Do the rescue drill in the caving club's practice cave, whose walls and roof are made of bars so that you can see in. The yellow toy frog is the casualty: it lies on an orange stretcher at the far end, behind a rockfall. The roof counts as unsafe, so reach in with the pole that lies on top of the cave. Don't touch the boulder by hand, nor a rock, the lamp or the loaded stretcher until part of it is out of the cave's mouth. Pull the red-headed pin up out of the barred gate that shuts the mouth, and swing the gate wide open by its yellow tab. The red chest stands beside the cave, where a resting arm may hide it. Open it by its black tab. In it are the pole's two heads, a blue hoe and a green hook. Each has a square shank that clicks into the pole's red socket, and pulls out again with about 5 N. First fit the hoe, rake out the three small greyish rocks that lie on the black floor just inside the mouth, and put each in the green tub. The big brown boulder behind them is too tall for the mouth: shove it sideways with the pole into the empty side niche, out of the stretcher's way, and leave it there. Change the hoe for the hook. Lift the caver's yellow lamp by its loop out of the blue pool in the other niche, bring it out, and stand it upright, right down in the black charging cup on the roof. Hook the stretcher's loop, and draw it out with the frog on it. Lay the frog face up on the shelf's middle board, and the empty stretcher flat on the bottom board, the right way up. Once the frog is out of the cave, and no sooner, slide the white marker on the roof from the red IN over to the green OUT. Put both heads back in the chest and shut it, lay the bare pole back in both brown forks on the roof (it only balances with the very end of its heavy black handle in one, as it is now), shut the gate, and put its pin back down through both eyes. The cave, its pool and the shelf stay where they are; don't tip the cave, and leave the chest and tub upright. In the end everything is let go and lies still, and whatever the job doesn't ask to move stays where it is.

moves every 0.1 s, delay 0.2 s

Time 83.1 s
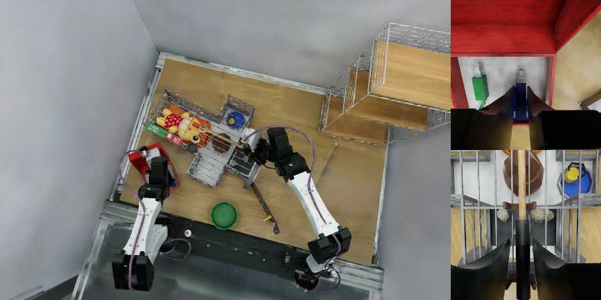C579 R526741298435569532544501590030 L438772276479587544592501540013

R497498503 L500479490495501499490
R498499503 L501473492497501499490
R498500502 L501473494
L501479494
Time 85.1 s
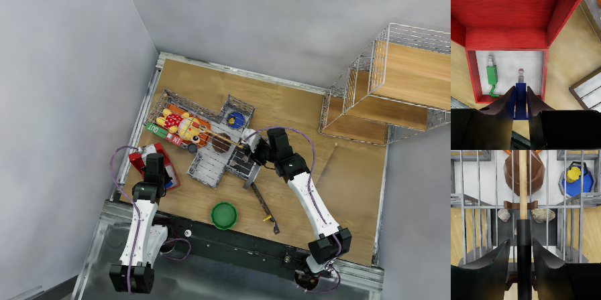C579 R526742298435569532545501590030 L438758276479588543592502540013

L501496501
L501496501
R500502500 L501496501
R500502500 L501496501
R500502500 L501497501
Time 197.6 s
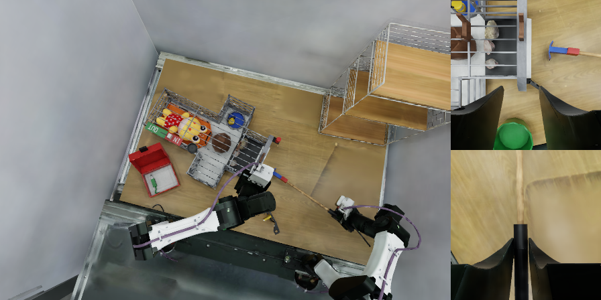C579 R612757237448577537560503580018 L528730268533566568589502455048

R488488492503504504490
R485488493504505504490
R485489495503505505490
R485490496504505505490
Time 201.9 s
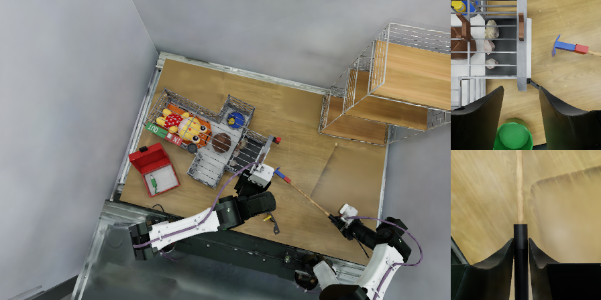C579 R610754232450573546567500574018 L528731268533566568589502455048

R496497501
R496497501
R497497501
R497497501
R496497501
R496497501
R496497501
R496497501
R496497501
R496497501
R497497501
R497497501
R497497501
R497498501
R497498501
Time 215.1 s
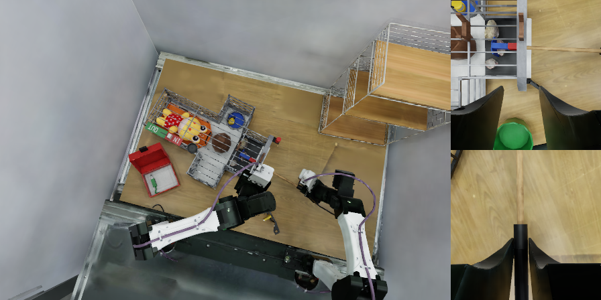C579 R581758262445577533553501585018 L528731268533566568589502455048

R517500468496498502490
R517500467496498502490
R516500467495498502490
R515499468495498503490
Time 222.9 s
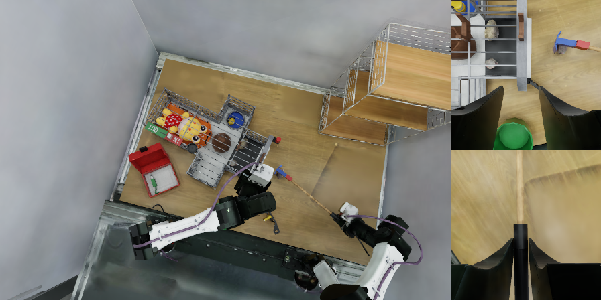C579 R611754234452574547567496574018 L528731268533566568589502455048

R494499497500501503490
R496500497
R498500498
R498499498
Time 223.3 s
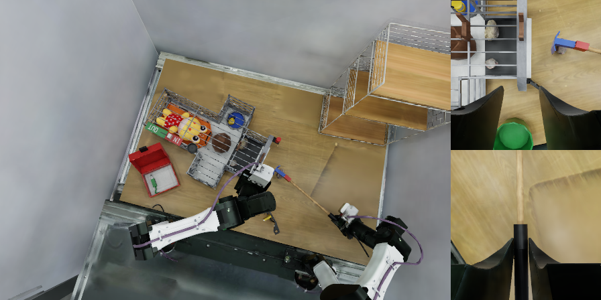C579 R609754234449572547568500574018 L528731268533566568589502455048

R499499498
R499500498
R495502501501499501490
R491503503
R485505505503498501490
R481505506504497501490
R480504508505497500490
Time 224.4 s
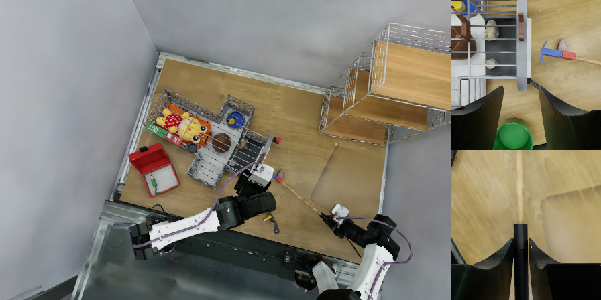C579 R601756234445569546565500576018 L528731268533566568589502455048

R486502526504498500490
R487502528505498500490
R487501529505498501490
R487502530505498501490
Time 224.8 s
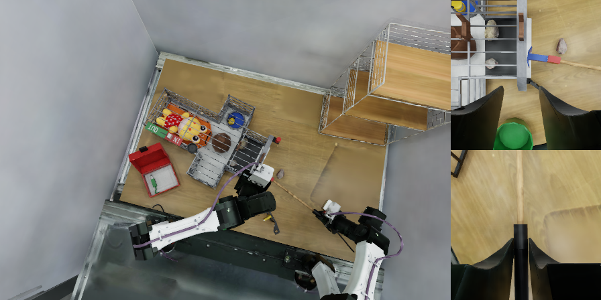C579 R595757237442569544561501579018 L528731268533566568589502455048

R486502530504497501490
R486502530504497501490
R485501529504497502490
R486499527505498502490
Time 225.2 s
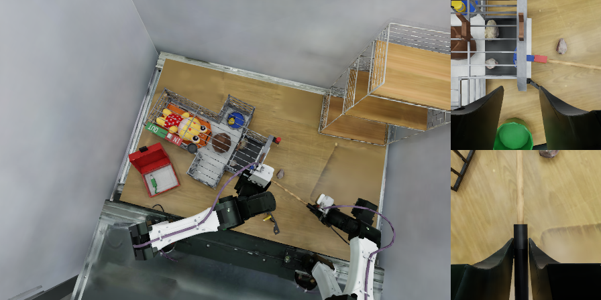C579 R589757244439567542557500582018 L528731268533566568589502455048

R486497525505499503490
R486496523506500503490
R486495522506500503490
R485496522506500502490
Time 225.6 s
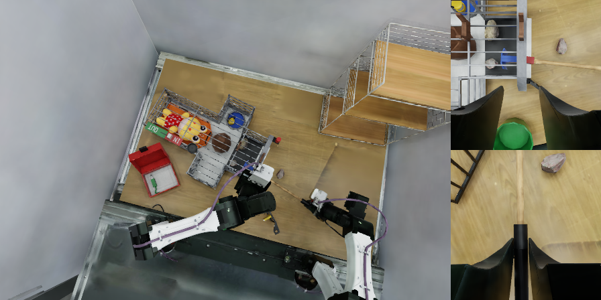C579 R584758248436565540554502584018 L528731268533566568589502455048

R485496522506500501490
R485497522506501499490
R487497523505502497490
R487496524506502496490
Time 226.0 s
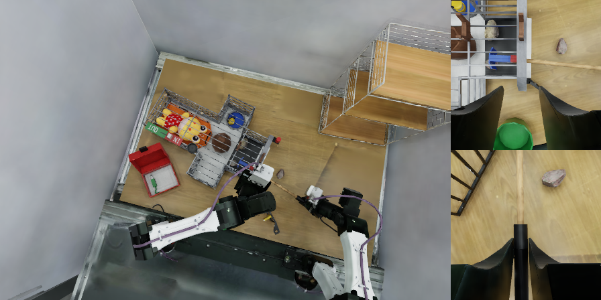C579 R579757251434563540553503585018 L528731268533566568589502455048

R488495526506502495490
R490496527506503494490
R491497528506503493490
R493500527506503493490
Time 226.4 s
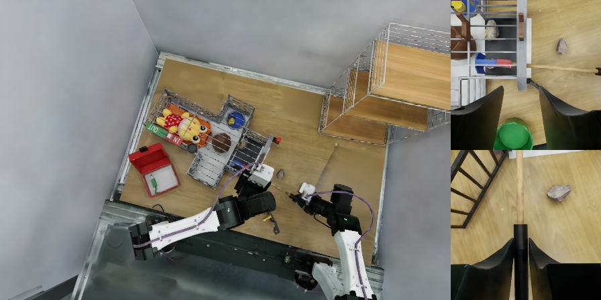C579 R572757253432563538552504586018 L528731268533566568589502455048

R496502527506503492490
R500505525506503492490
R502507523506503491490
R504508522506503491490
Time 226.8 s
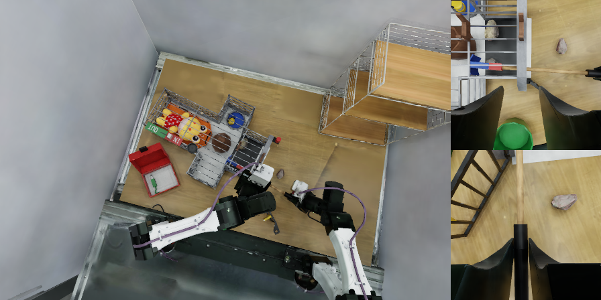C579 R567759255433565536551505586018 L528731268533566568589502455048

R505509521506503491490
R505510519505503492490
R506512518505502492490
R505509514504502493490
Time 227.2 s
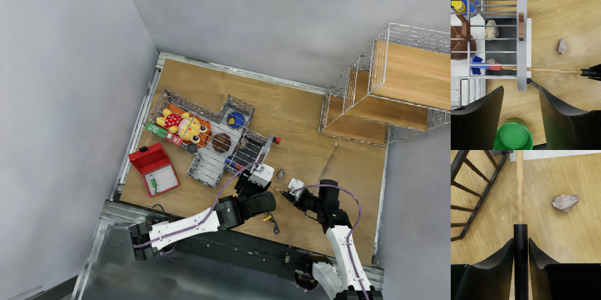C579 R567761256436568535551504586018 L528731268533566568589502455048

R504506511504502495490
R507500509503501493490
R510496507502501491490
R513491506501500489490
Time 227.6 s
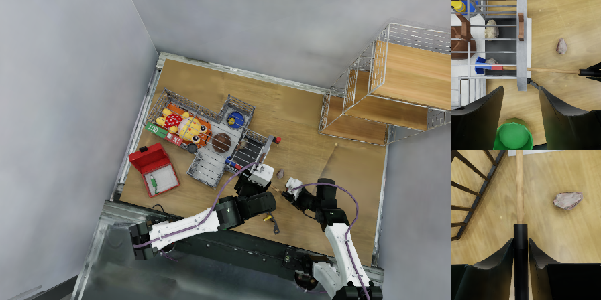C579 R567763256437570533551505586018 L528731268533566568589502455048

R516485507502500488490
R519482506503500487490
R521481504504500488490
R524485500504500490490
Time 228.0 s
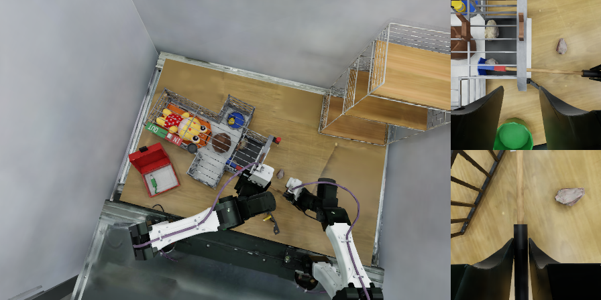C579 R568762255439573531551507586018 L528731268533566568589502455048

R526488496505499492490
R527492493505499493490
R526494492505499494490
R525495491504499495490
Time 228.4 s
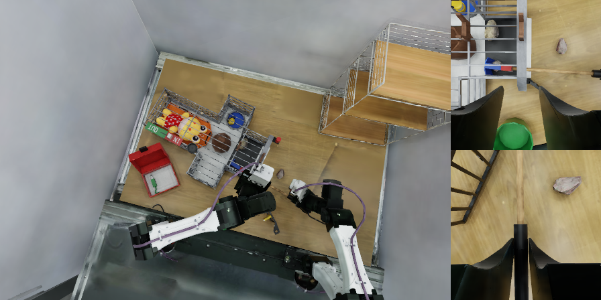C579 R572759252442576530551505586018 L528731268533566568589502455048

R524496490504499496490
R523498489503498497490
R522498488503498497490
R522498487503498497490
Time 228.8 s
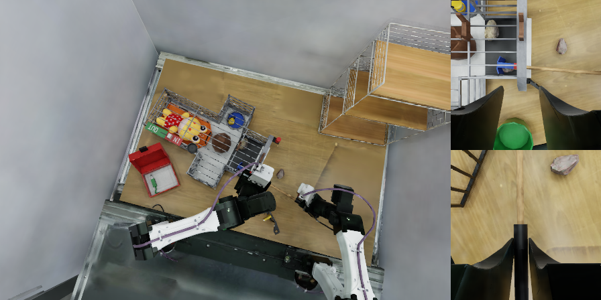C579 R579757248444577531553504584018 L528731268533566568589502455048

R522498487503498496490
R522498487503498496490
R522498488503497496490
R522498488503497497490
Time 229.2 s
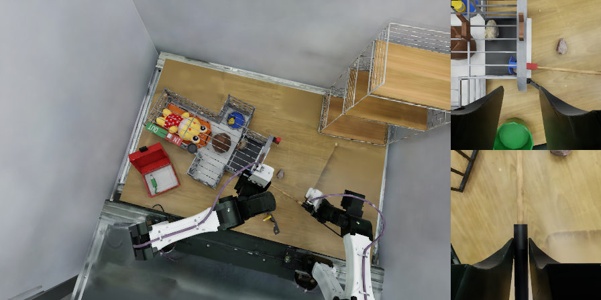C579 R585757244445577532555505584018 L528731268533566568589502455048

R523497489503497496490
R522497488503498496490
R521497487503499496490
R516498483503500497490
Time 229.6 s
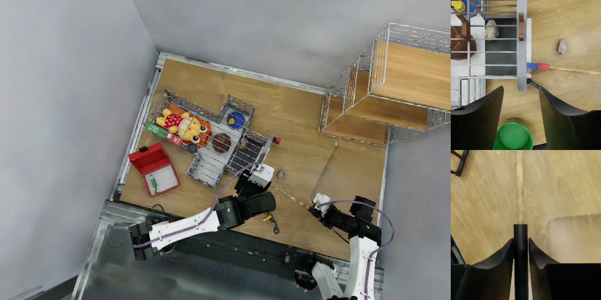C579 R591757240446577533556504583018 L528731268533566568589502455048

R512500479502501497490
R509502476502501497490
R508504474
R514503479501500499490
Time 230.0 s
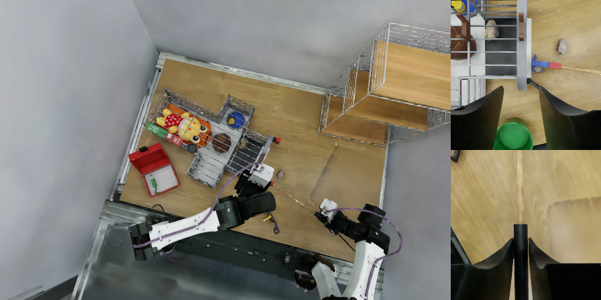C579 R597756234448578536560502580018 L528731268533566568589502455048

R519502485
R516502491
R509499494501499500490
R506494496503501501490
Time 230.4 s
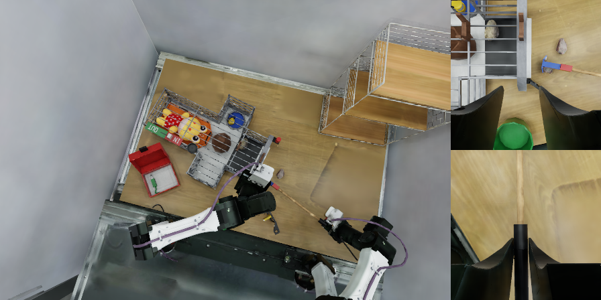C579 R601757228450577539563502577018 L528731268533566568589502455048

R501491497504503502490
R497490498504504502490
R492490500504503502490
R492492500503502502490
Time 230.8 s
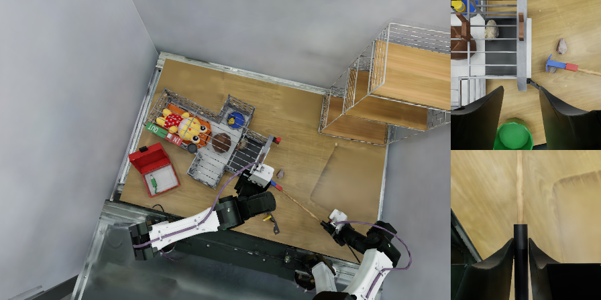C579 R602757226449576541566503575018 L528731268533566568589502455048

R491493499503504503490
R489493498503506504490
R491495497502505503490
R493496498501504503490
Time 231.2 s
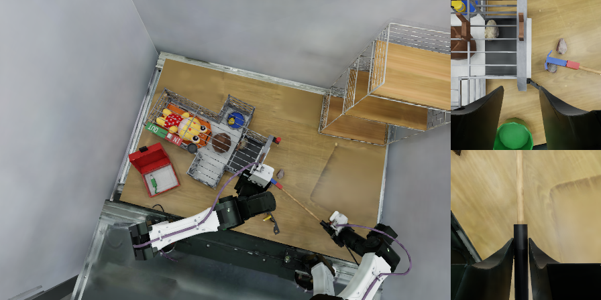C579 R601754226450574545567499574018 L528731268533566568589502455048

R496499499499502503490
R498501499498502503490
R499502499
R499502499
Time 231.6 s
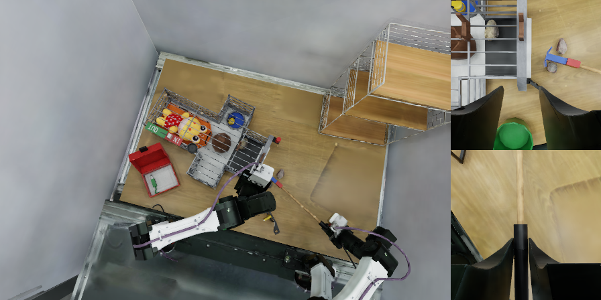C579 R599752226451572549569498572018 L528731268533566568589502455048

R499502499
R499502499
R499502499
hold
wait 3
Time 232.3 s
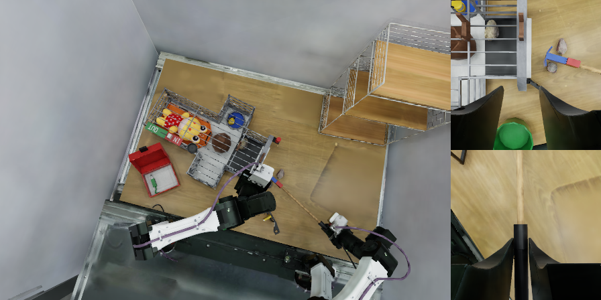C579 R599752226451572549570499571018 L528731268533566568589502455048

hold
hold
R507500510502499499490
R513500521504498497490
R516500530505496497490
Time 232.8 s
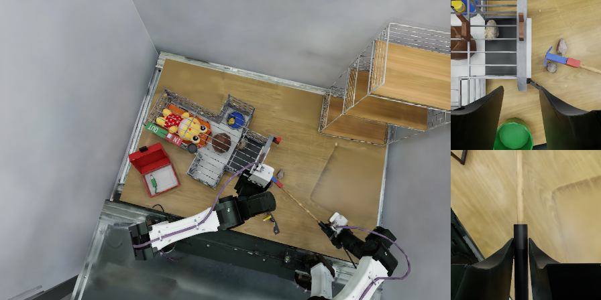C579 R599753226450572549570500571018 L528731268533566568589502455048

R520498538507495495490
R521495541508494495490
R521494543508494495490
R520495542507494495490
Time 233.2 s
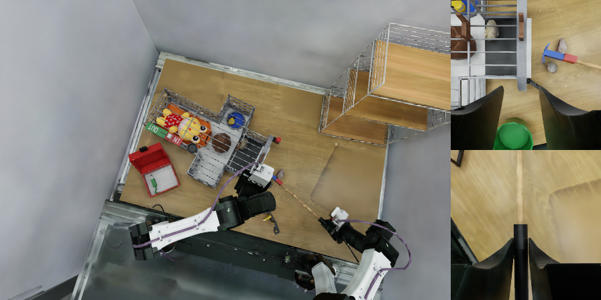C579 R601755230447571546568504573018 L528731268533566568589502455048

R518495541507494495490
R517496541507494496490
R517495541507494496490
R517496542507494496490
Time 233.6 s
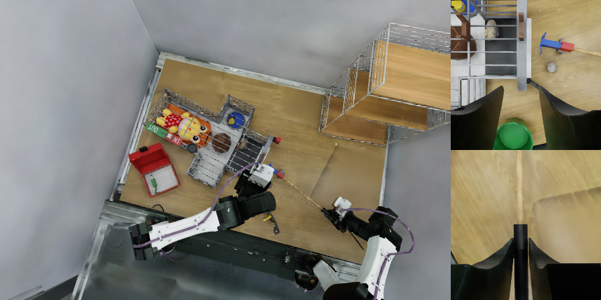C579 R604756240443570544564504577018 L528731268533566568589502455048

R516495542507494496490
R511495542507495496490
R506494543508496496490
R497494538508497497490
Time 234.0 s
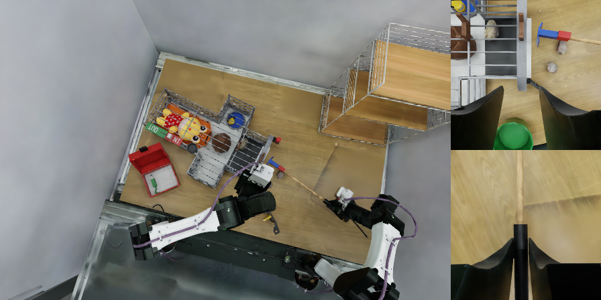C579 R608758249441569542560504580018 L528731268533566568589502455048

R490494534507498498490
R485494531507498498490
R483495529507499498490
R481496528507499499490
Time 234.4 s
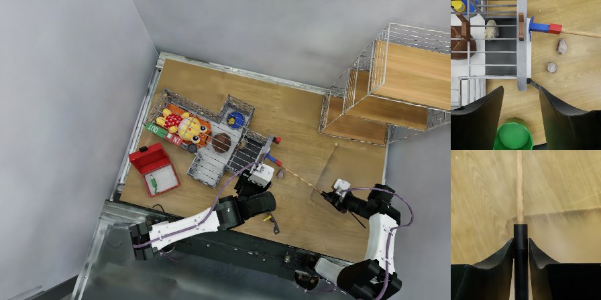C579 R605759256439568541558503582018 L528731268533566568589502455048

R481496526507499499490
R481495526507499499490
R481493526508498499490
R482491527508498500490
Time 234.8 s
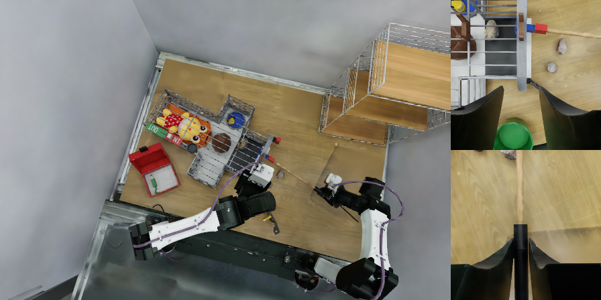C579 R598760261437567539556504583018 L528731268533566568589502455048

R484490527509498501490
R487489528509499501490
R489489530510499501490
R488489531509499500490
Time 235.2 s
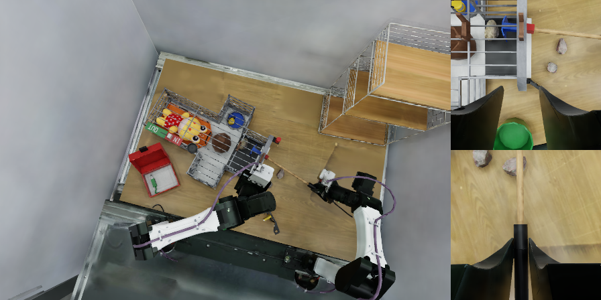C579 R593759264435566539555504584018 L528731268533566568589502455048

R488488533509499499490
R487486534509499498490
R488484536510499496490
R489483538510500495490
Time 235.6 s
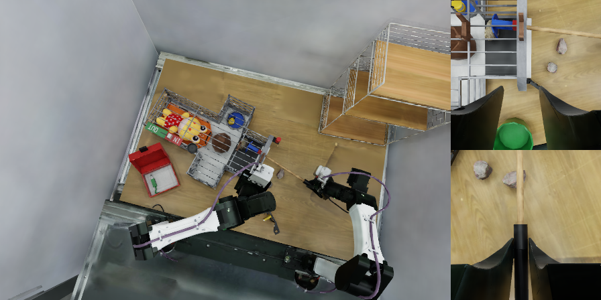C579 R588760268433564539554506584018 L528731268533566568589502455048

R490484538510500494490
R491487537510501493490
R492489536509501492490
R494492534509501491490
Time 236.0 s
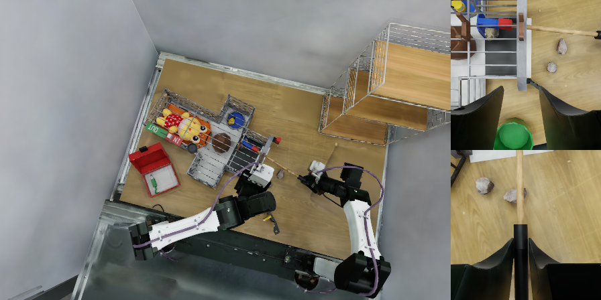C579 R583759272432562538553506585018 L528731268533566568589502455048

R496494533509501490490
R500497530509501489490
R503499528509501489490
R506500527509501489490
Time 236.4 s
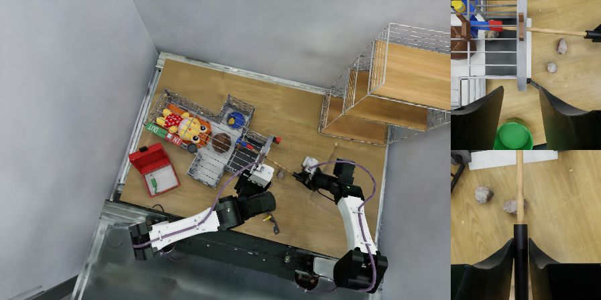C579 R578760275432564535551507585018 L528731268533566568589502455048

R507501526509501489490
R507497525509501490490
R506495522509501492490
R505494519508501493490
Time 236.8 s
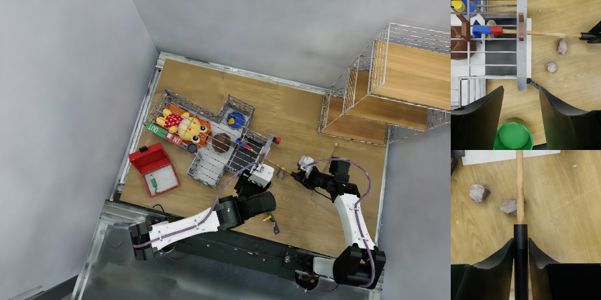C579 R577763276435568534551507585018 L528731268533566568589502455048

R504495517507501494490
R503497515506500494490
R503498512505500494490
R503499512505500494490
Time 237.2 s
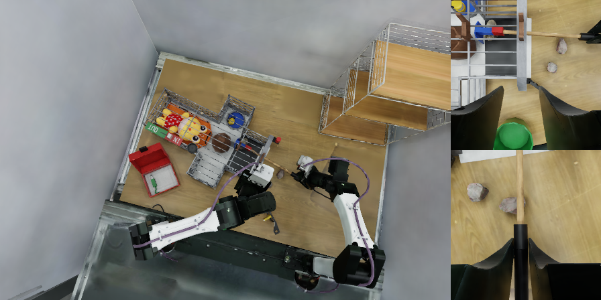C579 R577764276436569533552507585018 L528731268533566568589502455048

R503497512505500494490
R503497513506500494490
R503497512506500494490
R504497513506500494490
R504497513506500494490
R504497513506500494490
R504497513506500494490
R504497513506500494490
R504496513506500495490
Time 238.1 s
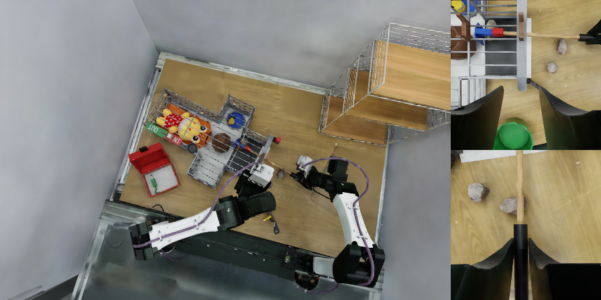C579 R577765276436569533552508585018 L528731268533566568589502455048

R504496512505500495490
R505496510504501496490
R505496509504501497490
R505496509504501497490
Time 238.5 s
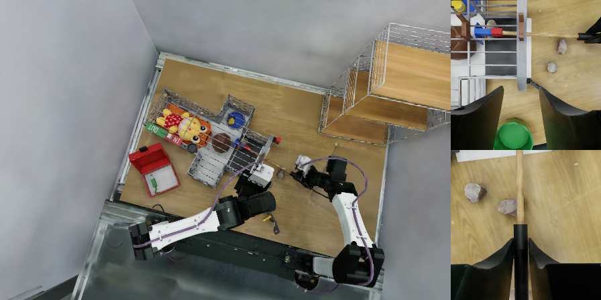C579 R577765277437570533551505586018 L528731268533566568589502455048

R505496509504501497490
R504496508503501497490
R504496507503501497490
R504496507503501498490
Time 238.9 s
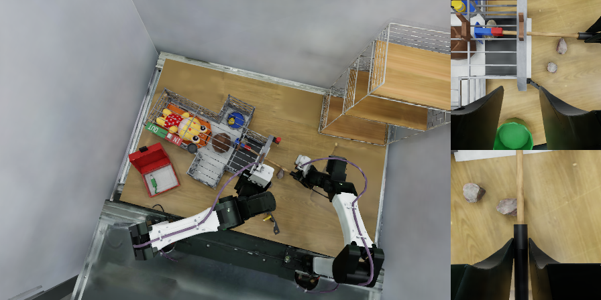C579 R577765277437570534551504586018 L528731268533566568589502455048

R504496507503501498490
R504496507503501498490
R504496507503501498490
R504496507503501498490
R504496507503501498490
R503496506502501498490
R503496504
R502497503
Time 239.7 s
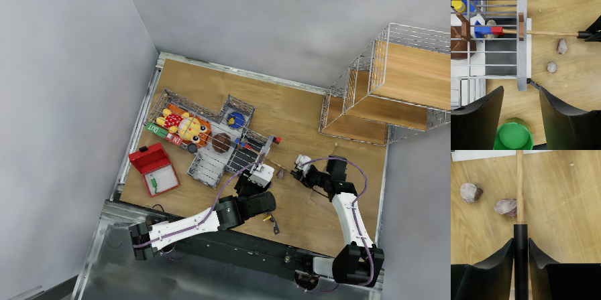C579 R577765278438571535552503586018 L528731268533566568589502455048

R501497502
R501497502
R504493498499500497490
R507490494497500495490
R510484492496500494490
R511482488495499493490
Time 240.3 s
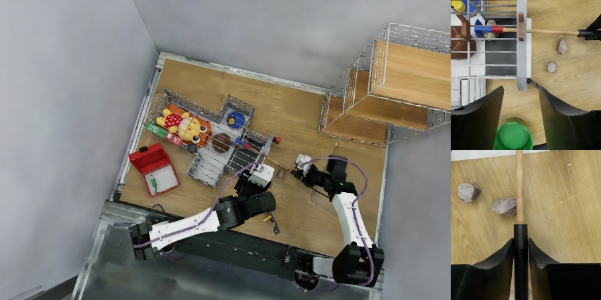C579 R578764279439571535552502585018 L528731268533566568589502455048

R514481486496499493490
R517480485497498493490
R519484481498499495490
R522488479498499496490
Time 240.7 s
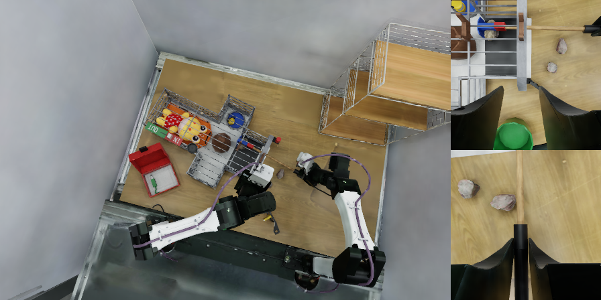C579 R580760279443575533552501586018 L528731268533566568589502455048

R524492476
R524493475
R522494473498499500490
R520495472
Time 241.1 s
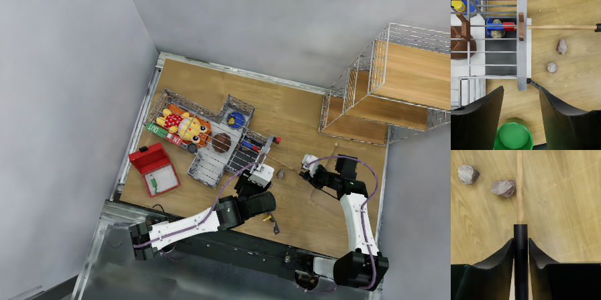C579 R585758276445577532552501586018 L528731268533566568589502455048

R518496471498498501490
R516497471498498502490
R515497470498498502490
R514497470497498503490
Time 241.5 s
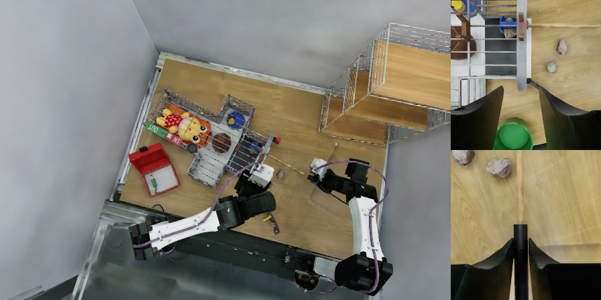C579 R593757272447578533553500585018 L528731268533566568589502455048

R514496470497498503490
R513496470497498503490
R514495471498498503490
R514494473499498502490
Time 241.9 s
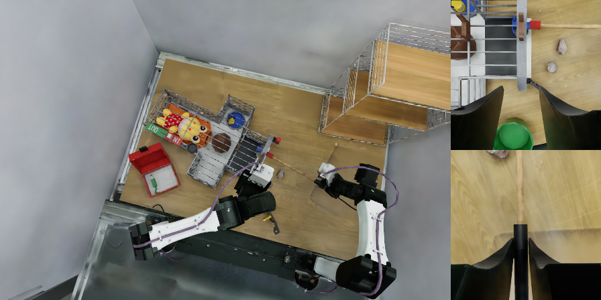C579 R599757268448578533554500584018 L528731268533566568589502455048

R515493475
R515493478499499502490
R515494481499500502490
R516495484500501502490
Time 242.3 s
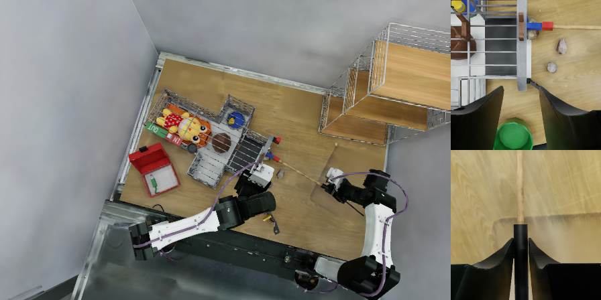C579 R607757263448578534554500584018 L528731268533566568589502455048

R516496485
R516498484499500503490
R516498484498500504490
R515498484498500505490
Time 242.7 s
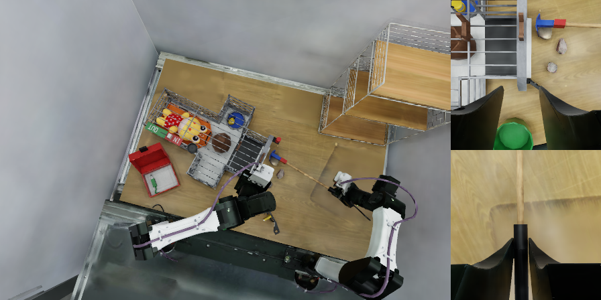C579 R613756260449579536556499583018 L528731268533566568589502455048

R502497479499502507490
R489494475501504509490
R476492472502506510490
R467488470503507512490
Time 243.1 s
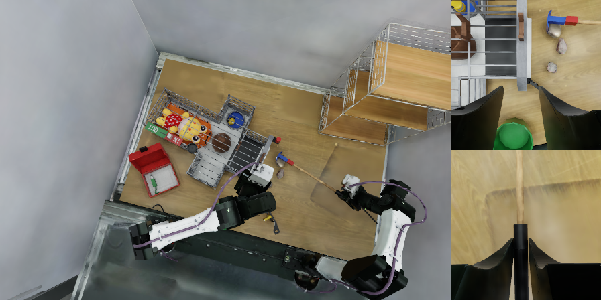C579 R620756256450579537559499581018 L528731268533566568589502455048

R462480472505509512490
R460475473506511513490
R464462478508514511490
R469449483511516508490
